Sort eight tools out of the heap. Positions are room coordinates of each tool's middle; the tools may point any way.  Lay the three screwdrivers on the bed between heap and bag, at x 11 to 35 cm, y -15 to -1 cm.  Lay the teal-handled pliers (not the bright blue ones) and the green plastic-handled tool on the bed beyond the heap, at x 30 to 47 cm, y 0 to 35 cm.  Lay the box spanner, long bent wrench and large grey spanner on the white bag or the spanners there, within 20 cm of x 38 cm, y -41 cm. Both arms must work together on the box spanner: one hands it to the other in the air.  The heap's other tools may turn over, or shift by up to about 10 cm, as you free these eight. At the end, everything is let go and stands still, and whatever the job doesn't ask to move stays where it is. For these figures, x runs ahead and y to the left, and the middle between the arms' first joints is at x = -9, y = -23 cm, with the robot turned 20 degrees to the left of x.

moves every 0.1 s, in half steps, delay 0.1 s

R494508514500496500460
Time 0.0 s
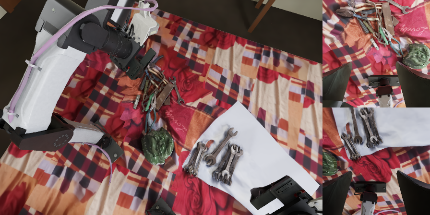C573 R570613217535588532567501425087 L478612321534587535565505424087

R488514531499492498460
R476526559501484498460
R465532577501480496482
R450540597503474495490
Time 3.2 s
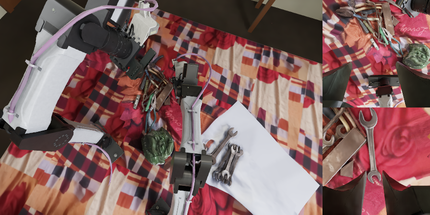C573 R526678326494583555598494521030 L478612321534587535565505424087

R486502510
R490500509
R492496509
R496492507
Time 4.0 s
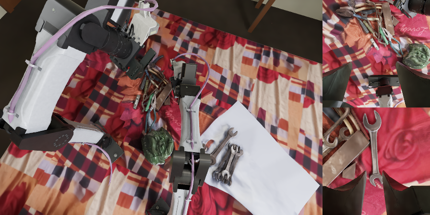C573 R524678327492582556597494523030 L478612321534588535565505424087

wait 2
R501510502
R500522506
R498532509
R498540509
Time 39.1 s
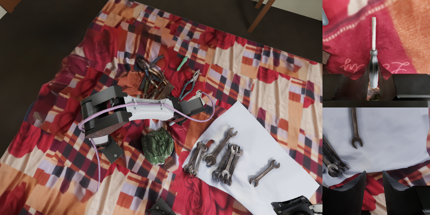C573 R605657201535591522553500415032 L524689293528593525558504419016

L502508487496506501490
L502504491
L503504491
L503504491
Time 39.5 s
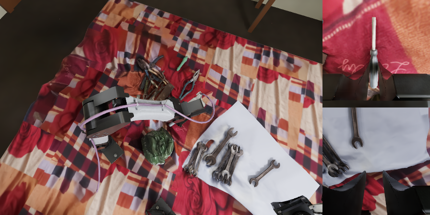C573 R605657201535591522553500415032 L524690292528593524556504417016

L502504493
L502504493
L502504493
L502498493
L502494493
L502494493498500499514
L502494493498500499513
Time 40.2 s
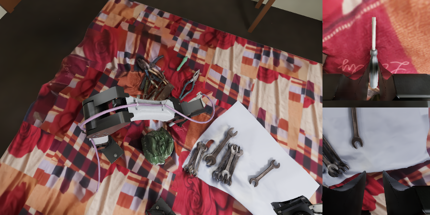C573 R605657201535591522553500415032 L524690292528593524556504417016

L502494493498500499511
L501494496
L499494502
L500494506
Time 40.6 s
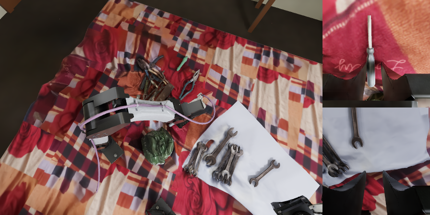C573 R605657201535591522553500415032 L525690290529593521554502416027

L504478507
L509462508
L511428509
L519396513503498491500
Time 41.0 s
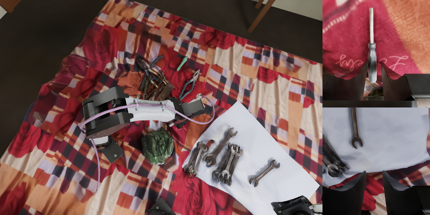C573 R605657201535591522553500415032 L522688289523595520554504416028

L491378538507492483493
L465372565512488476493
L429396592515484473500
L394434607516482478500
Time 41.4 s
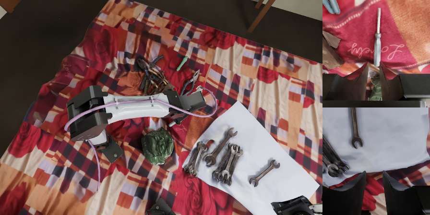C573 R605657201535591522553500415032 L519673294529593522558502418021

L376466608517482487500
L377472606517486487500
L387474598517488487500
L397476589517492489500
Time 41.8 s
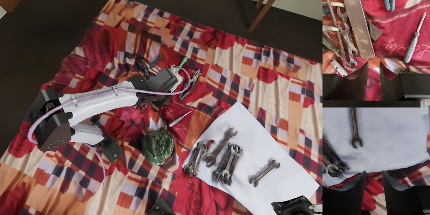C573 R605657201535591522553500415032 L499668311533588534570501428021

L422498573514496492500
L441516561513500494500
L468534539508504498500
L486542523504506499500
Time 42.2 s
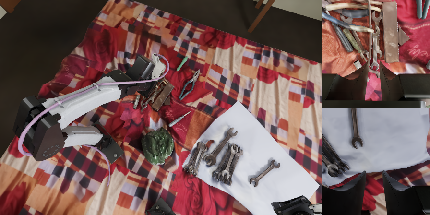C573 R605657201535591522553500415032 L487668324536584542574502433021

L498540513
L496542507
L494530508
L492524509
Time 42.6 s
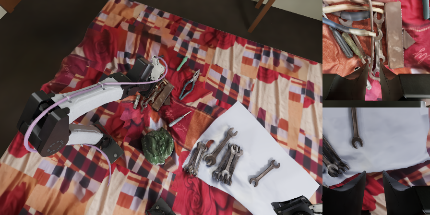C573 R605657201535591522553500415032 L488675325538583541573501431021

L492518509
L492516507
L490510507
L490506507
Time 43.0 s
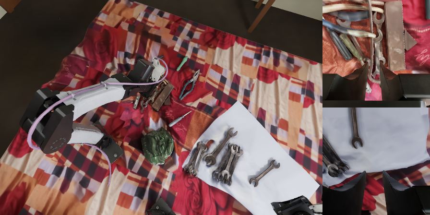C573 R605657201535591522553500415032 L488677326538583541573501431021

L492504507
L490504507
L490504507
L491504505
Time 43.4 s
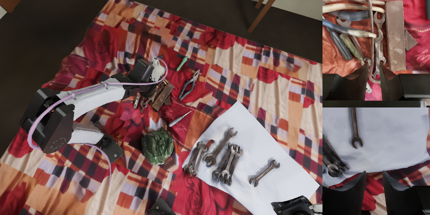C573 R605657201535591522553500415032 L488677326537583541573501431021

L497502503
hold
hold
hold
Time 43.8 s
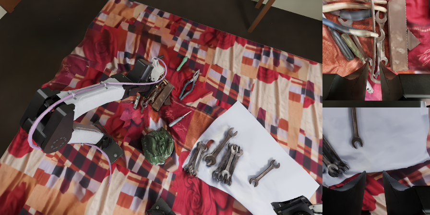C573 R605657201535591522553500415032 L487677326537583541572502431021

hold
L499512502
L497522503502498501500
L497530503
L499532502
L502528506
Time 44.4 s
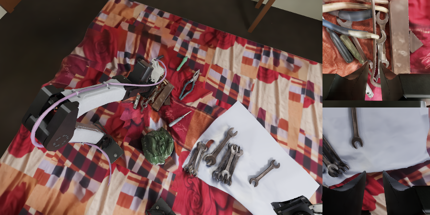C573 R605657201535591522553500415032 L488681327538582542573502431021

L502528506
L502526506
L502526506
L501522504
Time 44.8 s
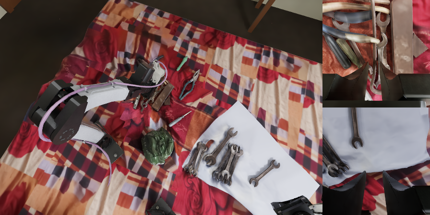C573 R605657201535591522553500415032 L489685328538582542573502431021

L501520504
L499512502501500504479
L498506501501500504479
L498500501501500504492
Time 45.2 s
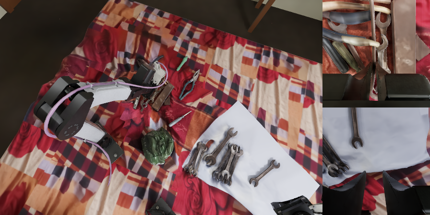C573 R605657201535591522553500415032 L489688329538583542572502431008

L496500501501498502493
L497500503501498502493
L496500501501498502493
L496500501
L497500503
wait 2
L511494495
L524486489
L528462489
L531438491
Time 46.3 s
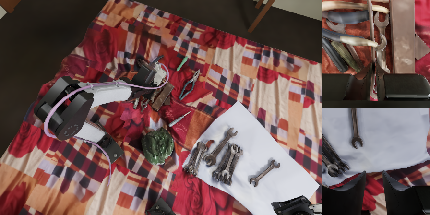C573 R605657201535591522553500415032 L489688328535584541572504431007

L535396498503500491493
L539358503508500485493
L578348483513502481493
L615360459515502479493
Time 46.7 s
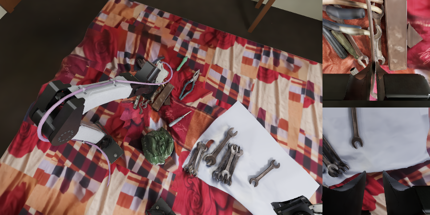C573 R605657201535591522553500415032 L489678324529588537572505431007

L638404423511502480493
L635440407506498484493
L634462404504494486493
L632474404501492489493
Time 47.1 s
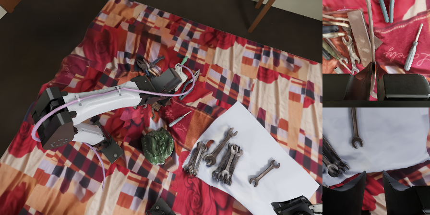C573 R605657201535591522553500415032 L511667308535586538567506426007

L634474404501490489493
L638470402502490487493
L639470400502490485493
L639470398502492485493
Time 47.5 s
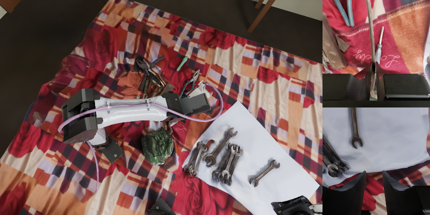C573 R605657201535591522553500415032 L531668290533586538565508425007

L638472396500492485493
L639472394500492485493
L639472392500494485493
L640474389499494484493
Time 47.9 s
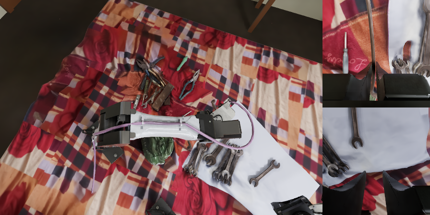C573 R605657201535591522553500415032 L551668273532587539565510425007

L634486391497496484493
L631498392497496484493
L594530424497496484493
L565560451499496482493
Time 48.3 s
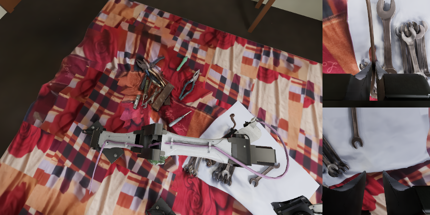C573 R605657201535591522553500415032 L570672256533586538565509424007

L525552478499496490493
L507544489501496496493
L500532494
L505516494498498494493
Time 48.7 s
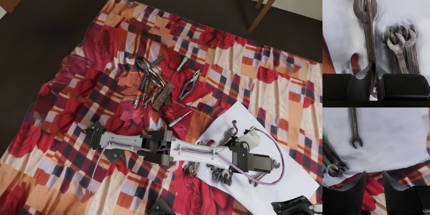C573 R605657201535591522553500415032 L573682254535585539566507425007

L503508495498498494493
L500512492
L497510490
L493510492
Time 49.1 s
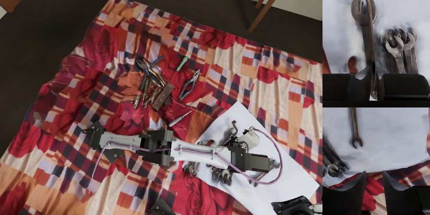C573 R605657201535591522553500415032 L574683254538584539566505425007

L493510492
L493510492
L493510492
L493510490
L493508490
L494508493
L494508495
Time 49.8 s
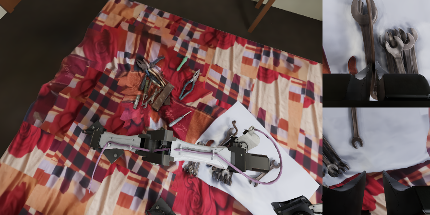C573 R605657201535591522553500415032 L574683254538584539566505425007

L494506493
L494502495
L494502495499500502515
L494502495499500502515
L496500495499500502513
L502494493
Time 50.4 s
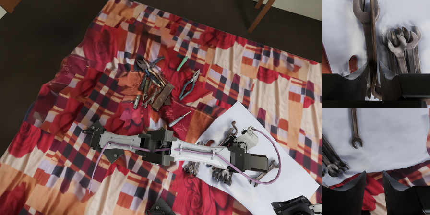C573 R605657201535591522553500415032 L573684255536585539567506426021

L507494494
L508494493
L512476492
L517458493
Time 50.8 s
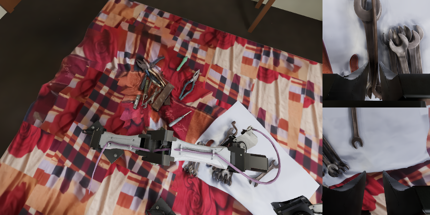C573 R605657201535591522553500415032 L572683255534585540567507426021

L513424494498500494500
L505400496498500492500
L465412517496494493512
L465444517496494493512
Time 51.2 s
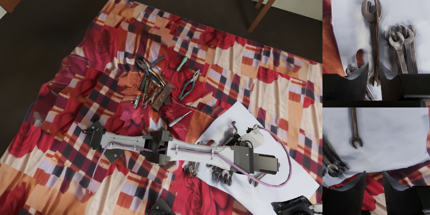C573 R605657201535591522553500415032 L572673255534585540567507426024

L413452537494488502507
L391448554493482496500
L365450574490476495500
L358454584490472495500
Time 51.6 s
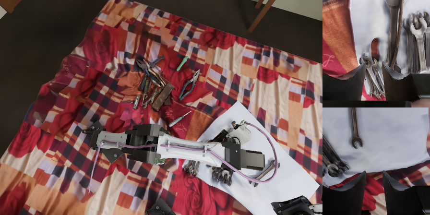C573 R605657201535591522553500415032 L556672259528587540570510430033

L356468583491472497500
L355480575489474497500
L357486572489474497500
L357486572488474495500
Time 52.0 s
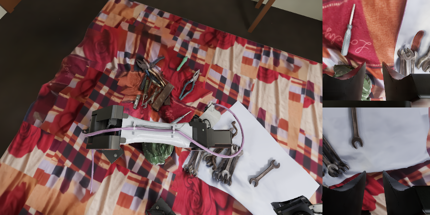C573 R605657201535591522553500415032 L527670275519589541581509442033

L359486572488476495500
L356490570488476495500
L358492570489478497500
L357496568489482497500
